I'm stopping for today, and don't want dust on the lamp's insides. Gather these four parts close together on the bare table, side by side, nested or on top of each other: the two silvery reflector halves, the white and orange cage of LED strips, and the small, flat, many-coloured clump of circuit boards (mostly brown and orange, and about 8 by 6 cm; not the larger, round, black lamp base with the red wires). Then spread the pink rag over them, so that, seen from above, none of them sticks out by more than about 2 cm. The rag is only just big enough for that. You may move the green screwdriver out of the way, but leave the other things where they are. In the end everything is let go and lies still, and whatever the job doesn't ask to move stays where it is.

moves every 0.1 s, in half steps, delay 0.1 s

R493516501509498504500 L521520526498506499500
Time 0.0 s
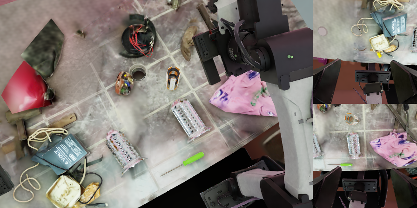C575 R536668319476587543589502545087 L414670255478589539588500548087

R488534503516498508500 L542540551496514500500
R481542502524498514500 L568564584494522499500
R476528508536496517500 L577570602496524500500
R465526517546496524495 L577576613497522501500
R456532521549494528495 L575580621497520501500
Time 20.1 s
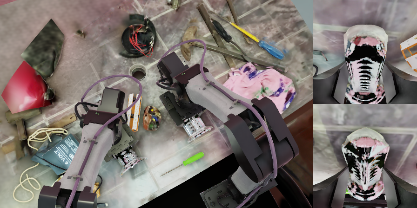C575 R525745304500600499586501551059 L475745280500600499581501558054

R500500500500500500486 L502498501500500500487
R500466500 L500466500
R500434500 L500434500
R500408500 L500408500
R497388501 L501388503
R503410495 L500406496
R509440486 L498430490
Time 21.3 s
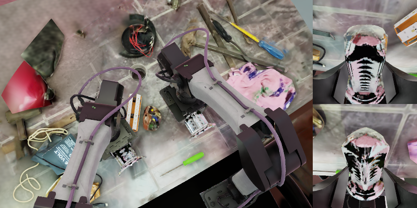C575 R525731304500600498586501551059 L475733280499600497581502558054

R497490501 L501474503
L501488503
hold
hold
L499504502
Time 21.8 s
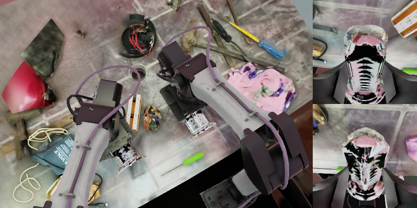C575 R525730304500600499586501551059 L475730280500600499581501558054

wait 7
L508502524500518500490
L513500546500534500490
L520502570497552501490
L525510568493566501490
L526512561489574504490
L522510555489576504490
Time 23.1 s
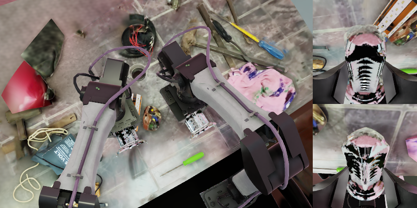C575 R525730304500600499586501551059 L479728297501600505594498533054

L519510552489576504490
L517514548488576506490
L513532528487560505490
L508548511486546506490
L500564487482528505490
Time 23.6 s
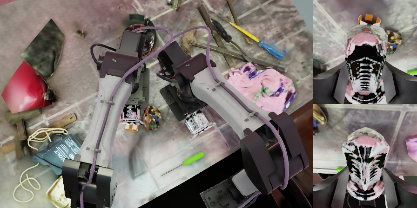C575 R525730304500600499586501551059 L483728310501600506600499494054

L500574487485518504490
L501580489488510503490
L502592492490506502490
L504584497493504501490
L504572500
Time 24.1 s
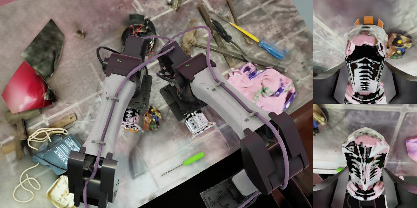C575 R524730304500600499586501551059 L482737308499600500599500488054

L507552503
L506542501
L505538498
L504538495
L503538493495502502490
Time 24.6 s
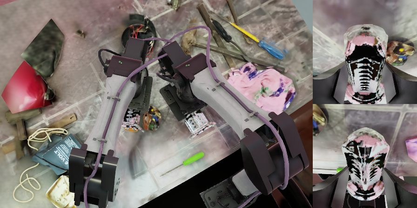C575 R524730304500600499586501551059 L483739309500600501599500488054

L503538493495502502490
L503534493495502502514
L504522495497502501513
L503508499500502500508
hold
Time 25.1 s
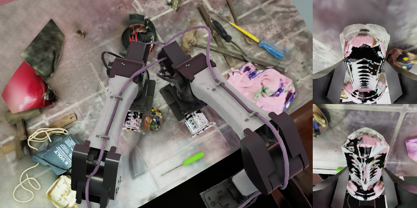C575 R524730304500600499586501551059 L483744308499600499599501487066

hold
hold
L498496499500500500511
L498496499500500500511
L499496497500498500507
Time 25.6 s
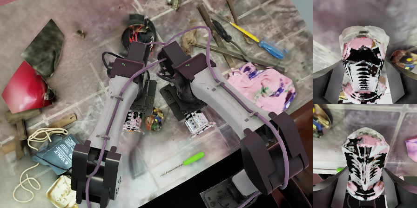C575 R524730304500600499586501551059 L483744308499600499599501486076

hold
hold
L501494503
L501494503500498500510
L501494503500500500510
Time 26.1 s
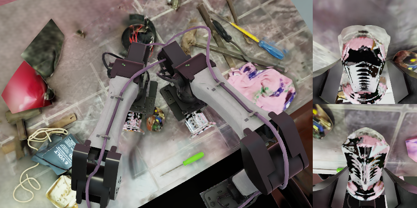C575 R524730304500600499586501551059 L483745308499600498599501486080

L501494503500500500506
L501494503
L501494503
hold
L499500497
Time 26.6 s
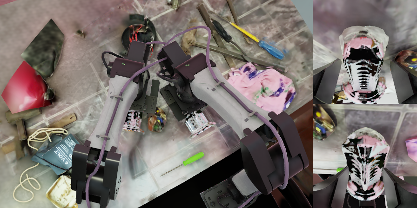C575 R524730304500600499586501551059 L483743309500600500599500486086

L499504493
L498506495
L498508495
L499508497
L499508497
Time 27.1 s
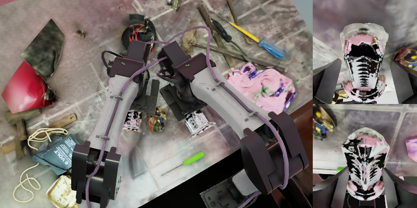C575 R524730304500600499586501551059 L483743308499600499599501486086

L499506497
hold
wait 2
L500478500
L500454500
L500422500
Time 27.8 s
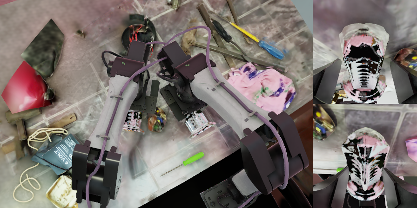C575 R524730304500600499586501551059 L483742308499600498599501486086

L500400500
L497394492505500498500
L495400482508500497500
R500498500500472500490 L481422475
R498496499500446500490 L469414485510500498500
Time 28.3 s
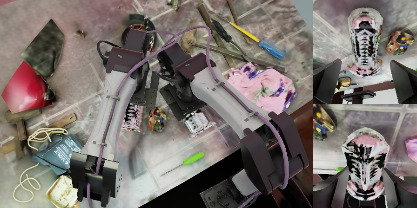C575 R525730305500600499584501555059 L483728309499600500599501486086

R493494501500424500490 L430420488505500498500
R487490500498410499490 L392432490501500498500
R479492497498402499490 L377444498503500499500
R479492492496400498490 L380452504505500498500
R481490493495402496490 L419452498508504497500
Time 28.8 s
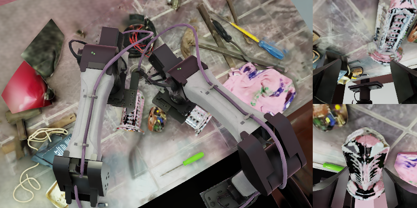C575 R521729306499600502551499586059 L464725307499600495600501490086

R479490497495402496490 L450454498510508498500
R478490496495402496490 L481456498510510498500
R478490494494402495490 L493456497510508498500
R476492495495402493490 L495456497510504498500
R474496494495402493490 L496456498510502498500
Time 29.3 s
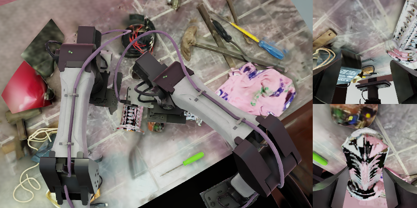C575 R514727307498600502496498600059 L459725307499600494599500487086

R472498493495402493490 L496456498510502498500
R474498494495402493490 L497456496510502498500
R475498497496402494490 L499458497510502498500
R476498495496402494490 L499468497507500499500
R478500494496402494490 L499488497
